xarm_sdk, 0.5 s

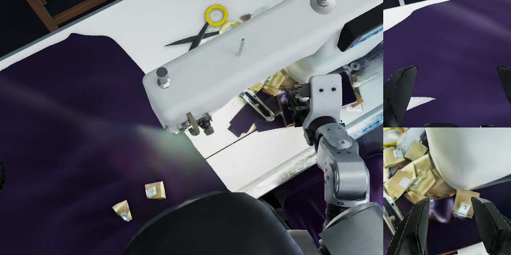R 214 -298 57, 73 -32 -61, -40 -92 -1, 43. L 347 294 107, 74 -28 -61, -33 -94 4, 82. Camera 108 4 723, 21 -11 -97, -47 -88 0
right.set_servo_cartesian([213.9, -297.7, 57.4, -179.5, -52.7, -24.0])
right.set_gripper_position(445)
left.set_servo_cartesian([347.1, 293.5, 107.0, 176.4, -52.0, -16.2])
left.set_gripper_position(850)

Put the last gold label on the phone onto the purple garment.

right.set_servo_cartesian([215.5, -319.8, 51.9, -179.8, -51.9, -29.5])
right.set_gripper_position(446)
left.set_servo_cartesian([347.2, 293.5, 107.2, 176.4, -52.1, -16.2])
